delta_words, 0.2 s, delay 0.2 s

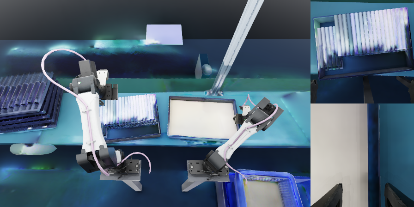R 537 1089 518, -12 87 47, 98 18 -7, 41. L -244 679 460, 1 88 47, 100 -1 1, 90. Camera 1155, -2 86 51, 100 2 0

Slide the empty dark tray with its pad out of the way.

R right 7 down 22 away 5 tipaway 1 tipright 2 close 1
